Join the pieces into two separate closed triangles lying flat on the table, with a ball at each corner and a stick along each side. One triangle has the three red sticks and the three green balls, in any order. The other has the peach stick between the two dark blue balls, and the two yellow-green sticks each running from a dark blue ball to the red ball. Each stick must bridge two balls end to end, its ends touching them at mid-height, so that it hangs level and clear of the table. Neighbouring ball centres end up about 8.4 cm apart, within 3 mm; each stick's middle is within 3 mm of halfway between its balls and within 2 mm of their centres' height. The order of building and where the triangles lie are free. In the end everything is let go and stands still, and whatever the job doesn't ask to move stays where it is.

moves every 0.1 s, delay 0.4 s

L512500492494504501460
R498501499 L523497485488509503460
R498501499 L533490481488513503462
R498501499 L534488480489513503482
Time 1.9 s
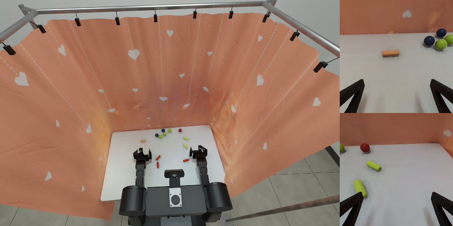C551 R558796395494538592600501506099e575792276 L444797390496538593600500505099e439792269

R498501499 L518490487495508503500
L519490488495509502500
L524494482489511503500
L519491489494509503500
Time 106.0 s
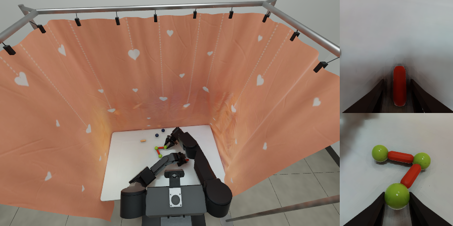C551 R490805399435558451437495577033e537730367 L536811371563575520529500404032e438780323

L497501501500499501493
L495487501499497501490
L493473500499495500490
L485464503500491497490
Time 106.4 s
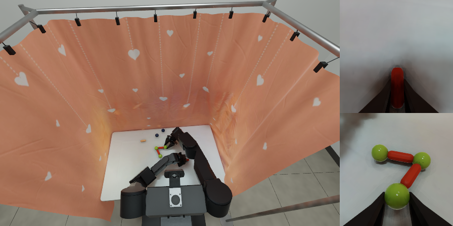C551 R490805399436558451437495577033e537730367 L537811370563575519529500404017e438780323

L478459507501488496490
L484471505501492497490
L490485503502498497490
L492495501
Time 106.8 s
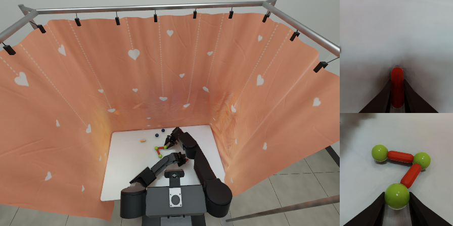C551 R490805399436558451437495577033e537730367 L535808370559578521534499406017e439781322

L491496502
L492496502
L492495502
L494496502
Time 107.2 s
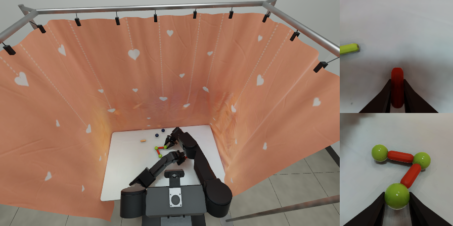C551 R490805399436558451437495577033e537730367 L533800371560576525541498409017e438782320

L497497501
hold
hold
hold
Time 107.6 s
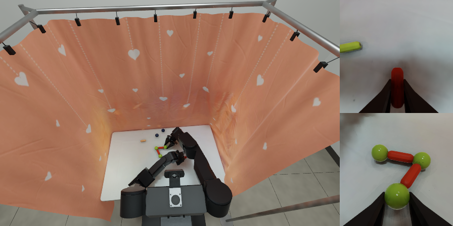C551 R490805399436558451437495577033e537730367 L531800371560576526542498409017e437782319

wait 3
L485500499500498500490
L471500498500496500490
L460501501499493501490
R500500501 L461499504499491500490
L467495506500491499490
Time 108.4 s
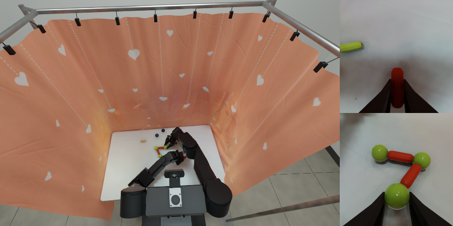C551 R490805399436558451437495577033e537730367 L530799371561575526542498409017e435781318

R501502501e498500500 L467495509499490499490
L467496513499488500490
R499499501 L470495515500488500490
R498497502 L472496516499487500490
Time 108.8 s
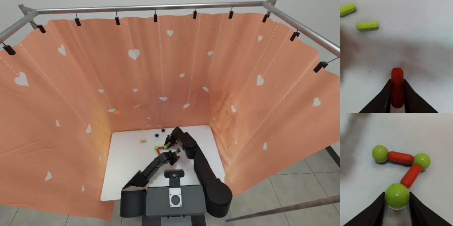C551 R490805399436558450436495577033e536730367 L516799372557576531551497414017e426781312

R498498502 L471496518498484500490
L480496513499489500490
L492498505501497500490
hold
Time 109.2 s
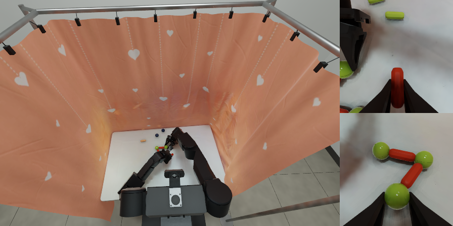C551 R491806399436559450436496577033e535730366 L503797376552576539565495424017e420781307

hold
hold
hold
hold
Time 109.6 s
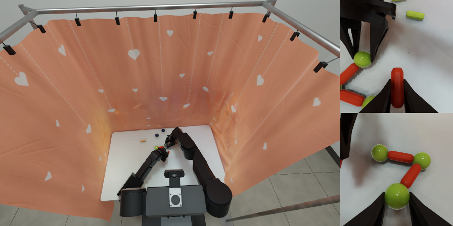C551 R490805399436558451437495577033e533730366 L496796380548576544573493432017e419781306

hold
R501500500 L492500506499493500490
R502500499 L484499511499487500490
R502501499e513499503 L491497507499491499490
R502497498 L496499506499493499490
R501496500499502503490 L495501508499491499490
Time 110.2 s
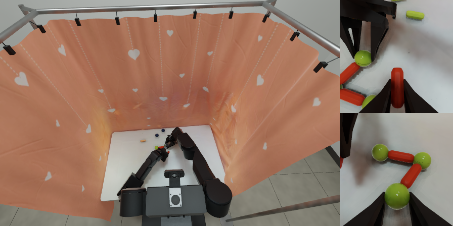C551 R490805400436558451437495577033e533730366 L495796381547576545574494433017e419781305

R502497498 L496502509499491498490
R501496500 L504503504499495498490
R499495499e504496502 L507505502
R500496499 L507508502e504501503
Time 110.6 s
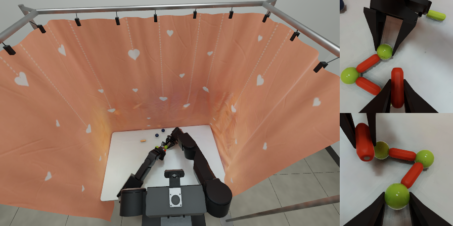C551 R491807399438561451436496577033e535731366 L489797384540577550582494443017e419781304

R509500499502497497490 L507511503498499499490
R508495504 L507512502
R507494504 L507508502
R507495502 L507505501
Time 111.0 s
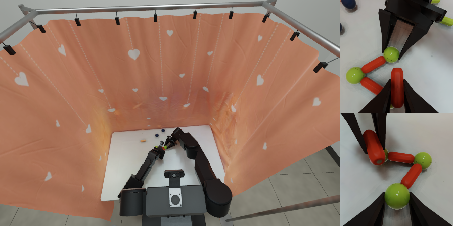C551 R490807398434557451438496578033e539731367 L487797386536576554587494451017e420782303

R506495502 L508503500
R506495502 L508502500
R504495503 L508502500
R503495503 L508502500
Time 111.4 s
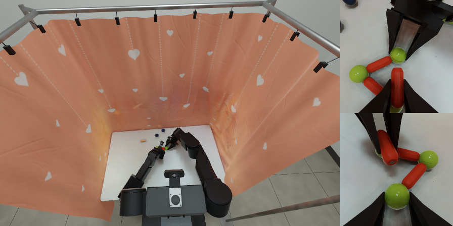C551 R492808397437560450436496577033e542730368 L486799387535577554587494452017e420782303

R502495503 L507501501
R502495503 L504500501
R502495503 L502499501
R502495503 L501499502
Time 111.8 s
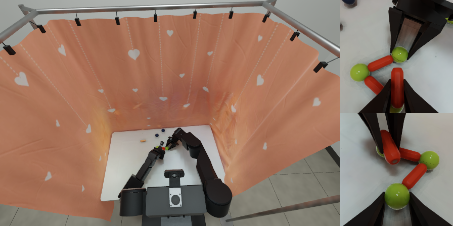C551 R493808397437560450436496577033e544730368 L487800387535577553587493452017e421782303

R500495503 L501498502
R498496502 L500499502
R498498501
R498499500
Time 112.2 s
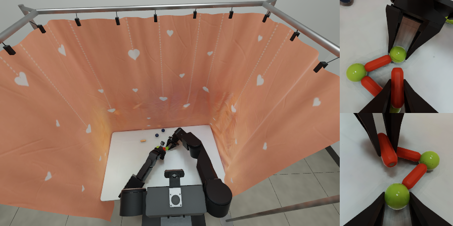C551 R494808397437559451436496577033e545730368 L488800386536577552587493451017e422783303

hold
hold
L500505501500502500490
L501510502500505500490
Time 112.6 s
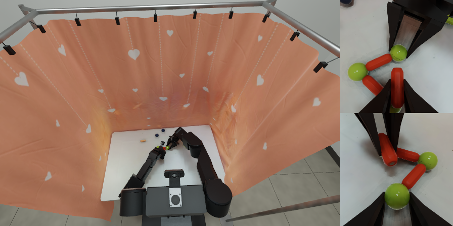C551 R494807398436560451437496577033e546730369 L488800387536577553587493451017e422783304

L499514503499506500490
L496515503499506501490
L493513503499504502490
L490512503499502502490
L491511502500502502490
L492511502
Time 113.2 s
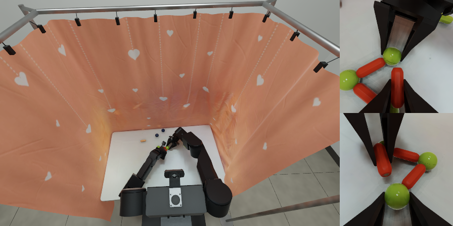C551 R494807398436559451437495577033e546730369 L492803388542576550583491445017e422782305

L492510501
L492508501
L492505501
L492504500
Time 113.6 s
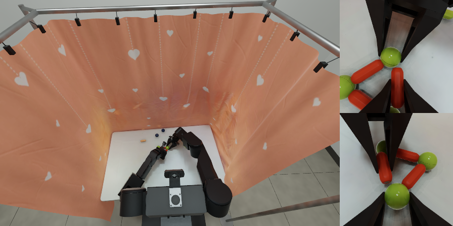C551 R494807398436559451437495577033e546730369 L492806388544576548580491441017e421781306

L492503500
L492503500
L492503500
L492503500
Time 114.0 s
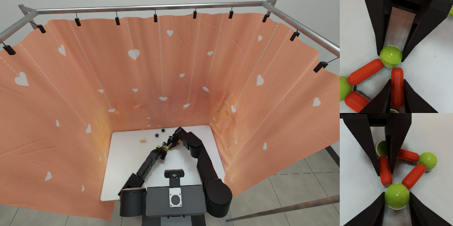C551 R494807398436559451437495577033e546730369 L492808389544576548580491441017e421781306

L493502500
L495502500
L497502499
L498502499
L498502499
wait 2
